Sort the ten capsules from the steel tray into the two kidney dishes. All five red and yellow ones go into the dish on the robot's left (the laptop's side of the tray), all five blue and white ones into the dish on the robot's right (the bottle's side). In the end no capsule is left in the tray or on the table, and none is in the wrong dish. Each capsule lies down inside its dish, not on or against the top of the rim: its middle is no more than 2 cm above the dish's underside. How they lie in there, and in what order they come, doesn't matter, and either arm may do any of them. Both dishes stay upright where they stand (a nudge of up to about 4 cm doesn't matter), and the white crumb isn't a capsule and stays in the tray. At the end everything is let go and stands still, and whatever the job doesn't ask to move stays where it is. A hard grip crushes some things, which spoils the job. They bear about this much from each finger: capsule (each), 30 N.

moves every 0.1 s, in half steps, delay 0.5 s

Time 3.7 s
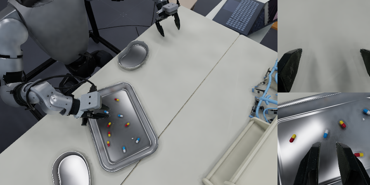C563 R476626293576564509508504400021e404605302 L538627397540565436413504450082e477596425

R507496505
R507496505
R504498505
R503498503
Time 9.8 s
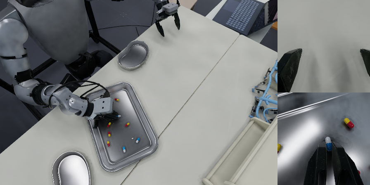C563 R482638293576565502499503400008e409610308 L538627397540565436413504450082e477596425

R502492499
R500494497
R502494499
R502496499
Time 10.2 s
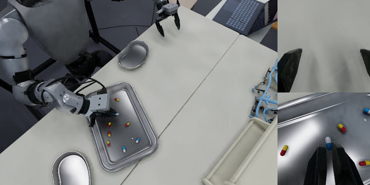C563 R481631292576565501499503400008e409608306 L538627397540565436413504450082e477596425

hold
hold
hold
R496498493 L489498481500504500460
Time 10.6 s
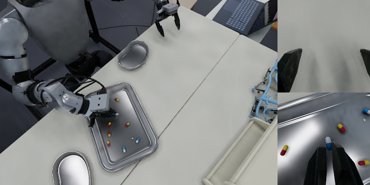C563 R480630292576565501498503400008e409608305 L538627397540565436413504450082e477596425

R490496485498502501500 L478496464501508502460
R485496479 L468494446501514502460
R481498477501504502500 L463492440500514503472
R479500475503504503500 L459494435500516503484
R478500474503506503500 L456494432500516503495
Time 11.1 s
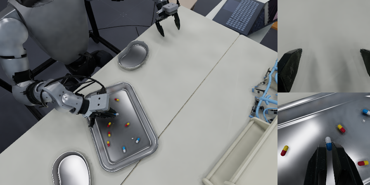C563 R481630292576565501499503400008e409608305 L538627397540565436413504450082e477596425

R477500472503506503500 L455496428500518503500
R476500471503506503500 L454496429501516504500
R476502471501506504500 L454496426501516504500
R476502471 L454496426501518502500
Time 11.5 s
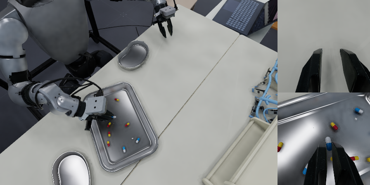C563 R479628289576565499498502400008e408607304 L533626389535566434410504456025e475596426

R476502471501504502500 L454498426501518502500
R476502468501506502500 L452498428503518503500
R477502470501506502500 L452498428501518504500
R476502468503506503500 L451500429501518504500
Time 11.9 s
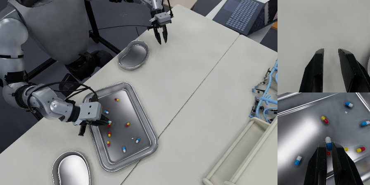C563 R475628284575566498495502400008e405605302 L525625376527567431406503467020e475598425

R474502469503506503500 L451502429501516504500
R474502469501506502500 L451502429503516503500
R474502469500506503500 L451502432504518505500
R475502467500506503500 L451502432505518503500
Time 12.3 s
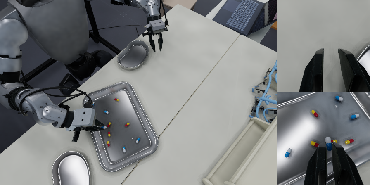C563 R471627279574567496493502400008e402603301 L518624364519568429403503477020e478599422

R475502467500506503500 L451504432505518503500
R475504467500508503500 L451504432505518503500
R473502465500508503500 L451506432505518503500
R472502466501508504500 L452506433504518502500
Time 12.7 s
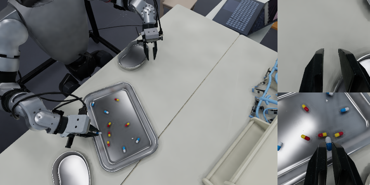C563 R467627274573568495491503400008e400601300 L510623351510568428401501487020e482601416

R470504465501506504500 L453506435504516502500
R472504466500506503500 L456506435504516502500
R472504463500508503500 L459504433504516499500
R472504463500508503500 L461504431504516499500
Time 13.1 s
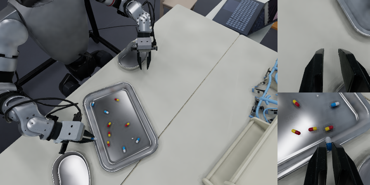C563 R464627269573568493488503401008e398599299 L502623339501570428400500498020e487603407

R471504462500508503500 L461504431504516499500
R472500463497506503500 L461504431506516498500
R472500463498506504500 L461504431506516498500
R472502463498506504500 L461502431503516497500
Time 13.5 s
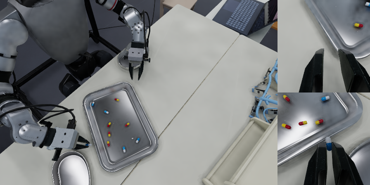C563 R460627265572569492486504401008e397597299 L494623327492570429400497509020e489604395

R473504465500506503500 L462502433503516497500
R474506469500506503500 L466500437502516496500
R479504475498506504500 L477500457502510496500
R480502480498504504500 L480498464500508497500
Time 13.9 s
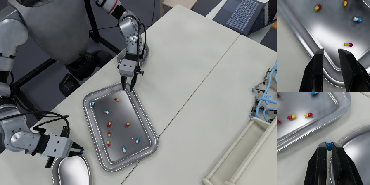C563 R456628260571570491483504401008e396596298 L487623317485571432402496518020e490603384

R482502481 L480494464499510496500
R482504481 L482492463499510496500
R487504485500504503500 L484492472497508497500
R487502487 L488494476497506497500
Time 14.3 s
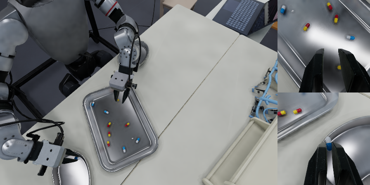C563 R453628255570570489481504402008e396594297 L480624305478573436404495527020e489600372

R487502487 L486492478496508495500
R487504487 L486490478498508494500
R486502486 L486490478498508494500
R487502487498504504500 L486490478499506496500
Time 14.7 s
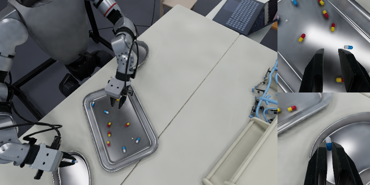C563 R451628253570571489480504402007e397594297 L478624300475574437405494531020e487598368

R487502487498504504500 L486490478497506497500
R489502491 L490490482497506497500
R489502491 L493490488496506495500
R491502492 L495488491496504495500
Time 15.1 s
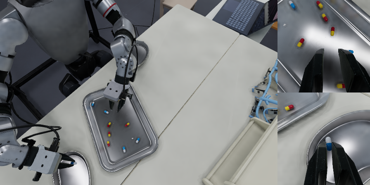C563 R450629252570571489479504402007e397593296 L477625298474574438406494533020e486597366

R492502494 L495488491496504495500
R491502495 L494488492496504495500
R491502495 L494488492496504495500
R493502495 L495490494496504495500
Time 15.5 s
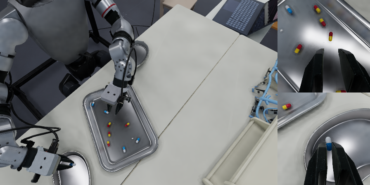C563 R450629251569571488479504402007e397593296 L475625295472574439406493534020e485596363

R495500497 L496494495
R496500498 L497496497
hold
hold
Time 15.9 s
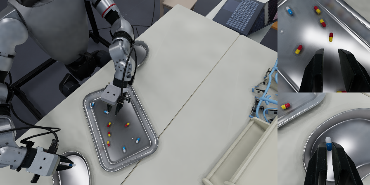C563 R449629251569571488479504402007e397593296 L475625295472574439406494535020e485596363

hold
hold
R500514500 L490524485
R500530500 L481548471500498500500
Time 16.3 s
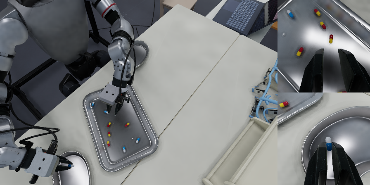C563 R449629250568572487478503403007e397593296 L475624294473574438407496536020e485596362

R502540499 L480566464
R501534502 L493554480
R500534503 L501548489
R503536503 L501542492
R503530503 L500534497
R501518502 L503520500
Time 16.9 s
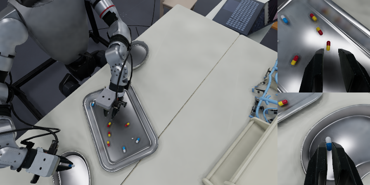C563 R449631250569572487478504403007e397594296 L471628291472573437407496537020e482596360

R504506502500498500513 L500508503502500499486
R505504503500498500513 L501508504502498499486
R505504503500498500509 L500506503502498499494
R505504503 L500508503
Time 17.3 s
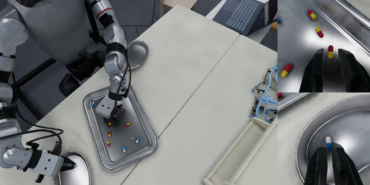C563 R448636250569572487478504403007e398596297 L470634288473573437407496536020e478597358

R505502503 L501508504
L500506503
L500504503
R501484502 L500488506
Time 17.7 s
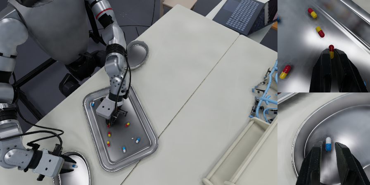C563 R448638250568572487477503403019e399596297 L471636287474573437407497536006e478597357

R501466502 L500472506
R498450501 L498452507
R497444500 L502438506
R498462501 L498448501
R498482501 L496468498495504504500
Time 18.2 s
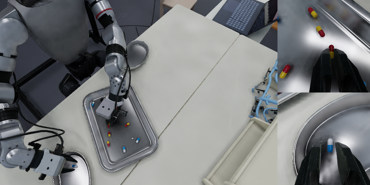C563 R449638250568572487478503402020e399596297 L471636287474573437406498535006e478597357

R499492498 L497486497
R499492498 L498486494
R497492497 L498488494
R499492496 L496488495
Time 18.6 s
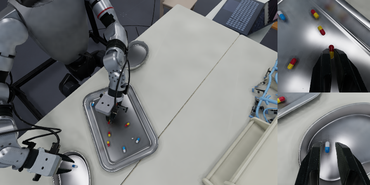C563 R449631250567573486478502402020e397594296 L472630289476575438406498534006e480597358

R499496498 L499490496
L500492497
L500496497
hold
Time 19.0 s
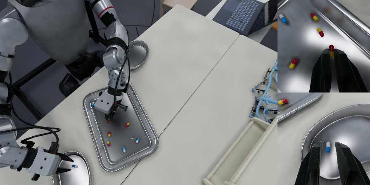C563 R449630250568573487478502402020e397593296 L471629290475574438406497535006e480596359

hold
hold
hold
R508500504500502500511 L503498513
